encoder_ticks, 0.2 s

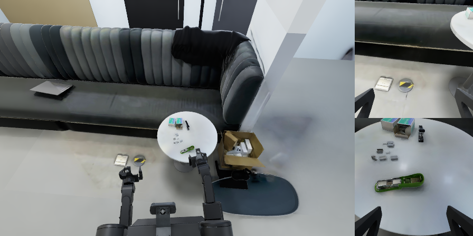R joints -12 8 2 -96 -11 8 49, 519 -201 82, 85 16 -51, 20 -98 2, 79. L joints -4 -6 1 106 5 1 -32, 447 237 65, 94 2 -35, 1 -100 -1, 99. Camera -50 -46 1229, 62 -3 -78, -5 -100 0
1911,2143,2075,952,1928,2142,2600,79,2003,1983,2065,3249,2104,2057,1683,99

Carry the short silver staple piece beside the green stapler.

1835,2150,2101,1033,1904,2180,2643,71,2005,1981,2066,3251,2105,2057,1679,99
